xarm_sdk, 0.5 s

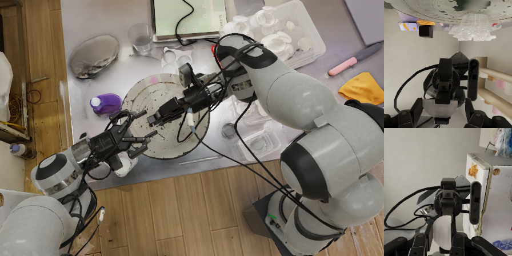R 426 -27 285, 0 100 0, -1 0 -100, 28. L 428 -19 278, 0 -100 1, 100 0 -3, 66. Camera 143 -4 1302, 20 -11 -97, -47 -88 0
right.set_servo_cartesian([425.9, -26.9, 285.3, -90.1, 0.8, 0.0])
right.set_gripper_position(268)
left.set_servo_cartesian([428.0, -19.2, 277.9, -74.4, 88.2, -164.2])
left.set_gripper_position(630)

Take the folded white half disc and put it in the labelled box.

right.set_servo_cartesian([430.4, -29.2, 287.1, -90.1, 0.3, -0.1])
right.set_gripper_position(245)
left.set_servo_cartesian([428.3, -18.4, 277.8, -74.3, 88.2, -164.0])
left.set_gripper_position(484)
